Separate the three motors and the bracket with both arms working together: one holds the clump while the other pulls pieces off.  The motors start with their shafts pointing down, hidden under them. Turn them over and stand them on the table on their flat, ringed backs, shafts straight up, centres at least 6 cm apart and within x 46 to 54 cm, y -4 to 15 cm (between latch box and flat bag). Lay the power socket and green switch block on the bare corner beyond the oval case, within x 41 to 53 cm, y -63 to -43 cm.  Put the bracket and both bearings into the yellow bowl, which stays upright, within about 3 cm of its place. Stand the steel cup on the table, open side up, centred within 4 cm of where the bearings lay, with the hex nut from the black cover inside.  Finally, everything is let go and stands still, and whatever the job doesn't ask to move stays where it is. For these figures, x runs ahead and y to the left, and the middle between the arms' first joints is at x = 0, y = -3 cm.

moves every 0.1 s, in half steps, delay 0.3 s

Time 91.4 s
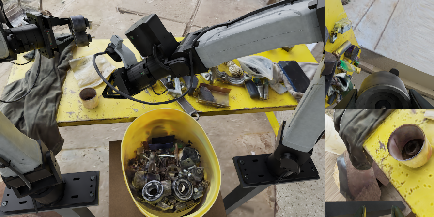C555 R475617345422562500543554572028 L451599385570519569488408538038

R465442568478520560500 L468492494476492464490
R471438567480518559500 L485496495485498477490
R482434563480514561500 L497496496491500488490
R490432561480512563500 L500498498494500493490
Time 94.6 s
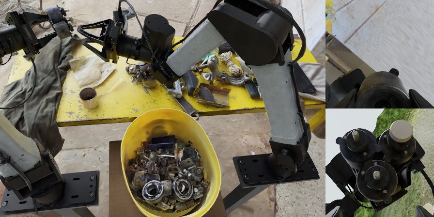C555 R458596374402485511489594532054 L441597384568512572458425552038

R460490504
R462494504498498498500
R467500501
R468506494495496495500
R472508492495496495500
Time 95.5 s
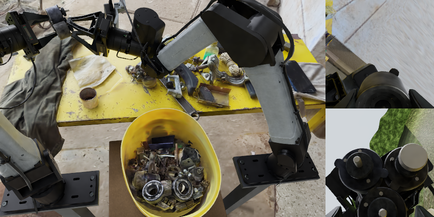C555 R452593377402482511487594533054 L441597384568512572459425552038

R484506491
R488506490
R490508490
R490506490
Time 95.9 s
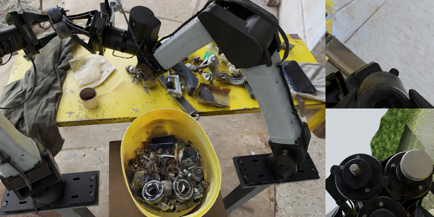C555 R450593378402482511487594533054 L441597384568512572459425552038

R490506490
R490506490
R494504493
R497502496
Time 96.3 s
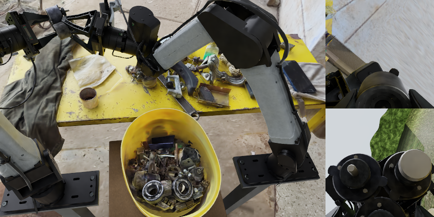C555 R449593377402483510487594532054 L441597384568512572459425552038

hold
hold
R500498500500500500460
R502498500500500500460
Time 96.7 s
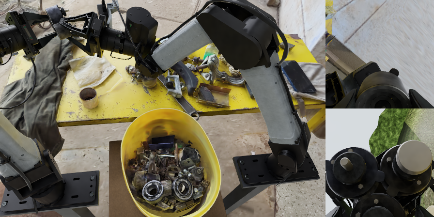C555 R448594376402484510488594531054 L441597384568512572459425552038

R502496500500500500464
R502498500500500500463
R502498500500500500463
R515500493
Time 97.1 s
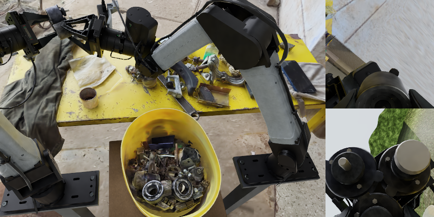C555 R448594376402484510488594531037 L441597384568512572459425552038

R529506484
R542510477
R550512475
R547516490504502489490 L491498504
R542490506514502489490 L496500503
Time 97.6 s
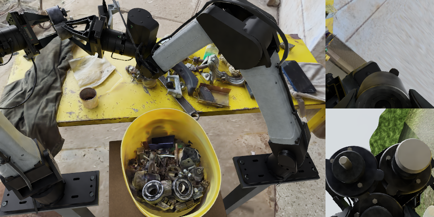C555 R449594375402483510487594532037 L442597384569512571460425552038

R536462527529500484490
R538452545536500478490
R535462552541500471490
R529474551540498467490
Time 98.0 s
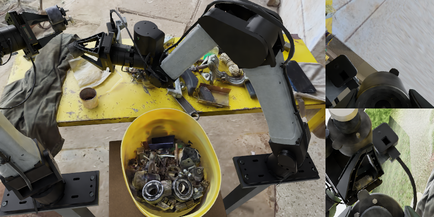C555 R454606372401495509497596527037 L441596384569512572459425551038

R524484548539496463490
R524488546539496459490
R526488548539496459490
R529486549541496459490
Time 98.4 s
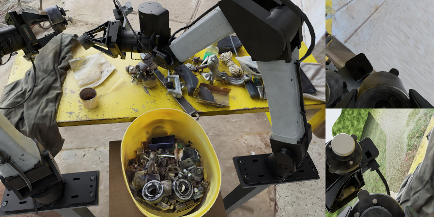C555 R459606382401511511515590540037 L441596384568512572459425551038

R531484549541496459490
R533486552541496459490
R534490554540498457490
R535498558538498457490
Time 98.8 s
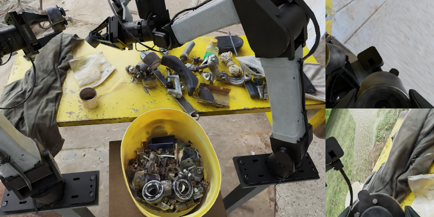C555 R462610390406532512533578553037 L441597384568512572459425551038

R535510558535498454490
R535526560533500452490
R533546561530500449490
R530558557530500447490
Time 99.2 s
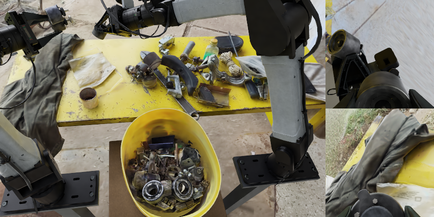C555 R465608398414547518546560565037 L441597384568512572459425551038

R514566558530500449490
R502570559530502449490
R487572556529502453490
R481570547528502457490
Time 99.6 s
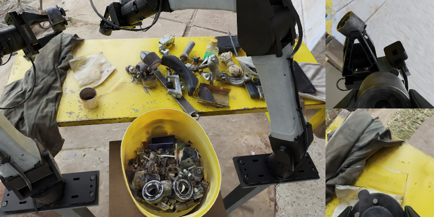C555 R467612406424560525556541572037 L441597384568512572459425552038

R478562531523498463490
R485552517517498472490
R495540513512500481490
R504532511510500488490
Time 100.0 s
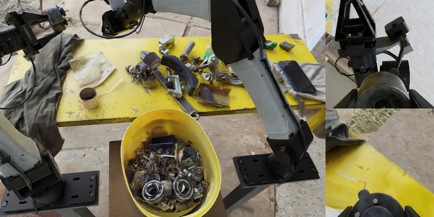C555 R466623416440572535564517575037 L441597384568512572458425552038

R501522514509500494490
R497514513507500496490
R493512514508500498490
R490510512508500500490
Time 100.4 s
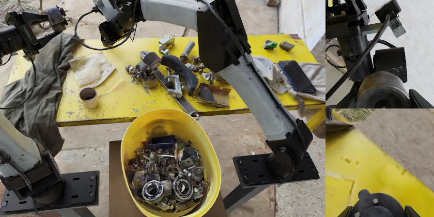C555 R464633417448577538564506576037 L441597384568512572458425552038

R490506510509498502490
R488504511509498502490
R488508511509498502490
R489508508506500501490
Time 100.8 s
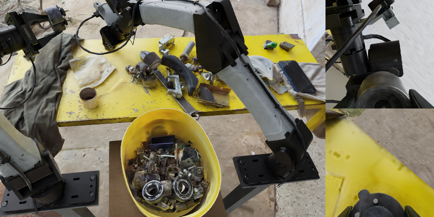C555 R464637418451578538565503576037 L441597384568512572458425552038

R491504506
R493506504
R495506503
R495506503
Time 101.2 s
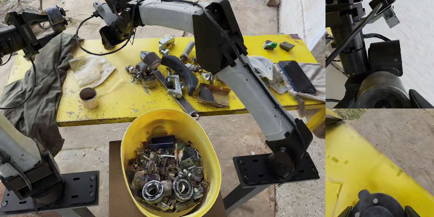C555 R464637419451577540565502576037 L441597384568512572458425552038

R494506501
R496504501
R498504500
R500504498
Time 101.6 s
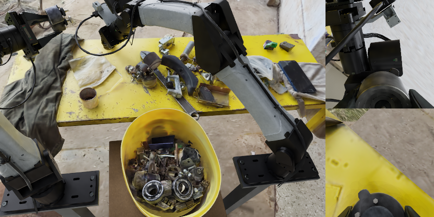C555 R463637419451577541565501576037 L441597384568512572458425552038

R502504498
R502504498
R502504498
R502504498
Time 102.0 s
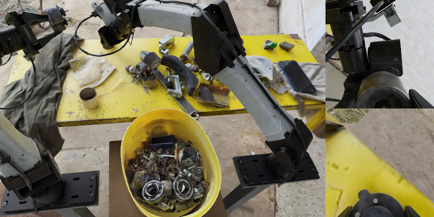C555 R463637420450576542565501576037 L441597384568512572458425552038

R502504498
R504504497
R502504498
R502504498498498500515
R502504498498498500515
R504504499500500500514
R504504499
hold
R496488503
R502456500 L504510509509492512490
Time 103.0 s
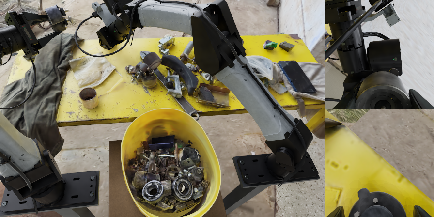C555 R463639419451577541564501576051 L441597384568512572458425552038

R511428492 L508520517515484523490
R511428492 L507520515515484523490
R518398486 L505516513515482523490
R523374483505500505500 L497506517520480528490
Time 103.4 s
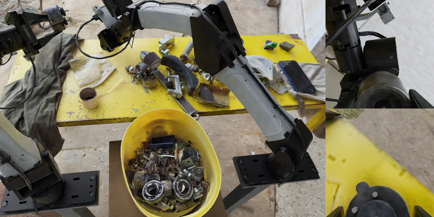C555 R463640419451577541564501576051 L441597385567512573459425551038

R534364475 L497506517525478532490
R527386480 L499504513522484526490
R525394474496502509500 L497502513525478530490
R526404468486504513500 L495496515532472534490
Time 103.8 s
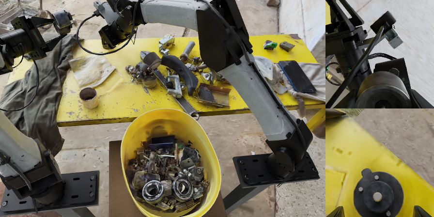C555 R466633417452578540564501576051 L443600387560515578463418544038

R525430470486504509500 L496496511526476529490
R515426466477506519500 L494486509531474530490
R509424463469508529500 L488474509538468535490
R506422458460510533500 L490466502545464538490
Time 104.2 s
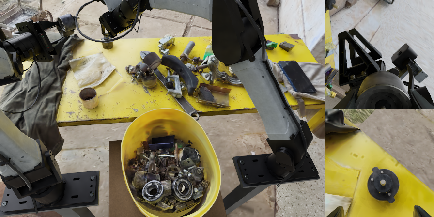C555 R468620413449577539564503577051 L444603388552516584469412536038

R506418460454512536500 L489458498547460537490
R506416462452512536500 L482444491550458537490
R504414462450512537500 L479432486554454534490
R502416461450510537500 L475436489546464527490
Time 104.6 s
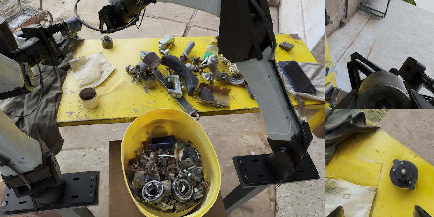C555 R468615408442576530565521573051 L445604387541512590477406523038

R500418459450510535500 L476444495537474519490
R498420462448508535500 L477452499527482513490
R500426461448508533500 L483466497520486510490
R502428463445506532500 L489476496514488509490
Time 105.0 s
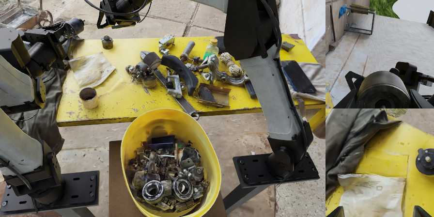C555 R467610404433572516564546562051 L445600386527502596486401506038

R503428465445506530500 L489480496512490508490
R503424465445504530500 L493484497511492506490
R503422465446504527500 L497484496509496504490
R507418464446502527500 L500488498507498503490
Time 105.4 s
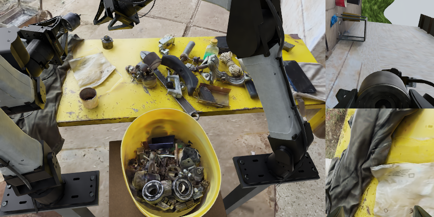C555 R466607400425566503560566546051 L444597386523497597488401500038

R511414463446500525500 L502496500
R513408463444498526500 L502500500
R512402461446498524500
R512412467461498520500
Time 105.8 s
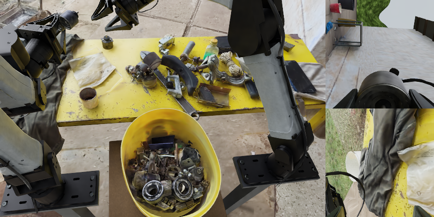C555 R465603396419557489553581524051 L443595386520493598491401495038

R501420467471498516500
R494432469479496515500
R488438472482496514500
R489444478486498511500
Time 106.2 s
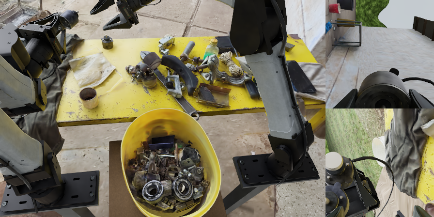C555 R466597391414545476547588499051 L443595386520493598492401494038

R489450476488498511500
R486452474488496509500
R486456474488496509500
R487456476489496508500
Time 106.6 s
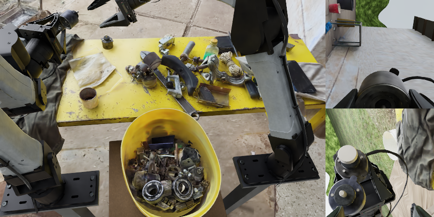C555 R465594390413540473544589492051 L443595386520493598492401494038

R490458482494496509500
R495462487495496507500
R500466490497498507500
R500468492499498506500
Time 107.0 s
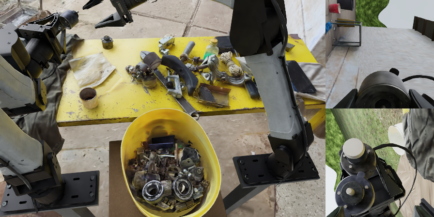C555 R462592387412537470542589486051 L443595386520493598492401494038

R500470492499498506500
R502470491
R502474491
R503476493
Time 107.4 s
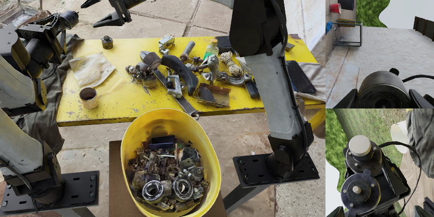C555 R461591387412535469541590484051 L443595386520493598491400495038

R503476493
R503480495
R501486496
R502496498
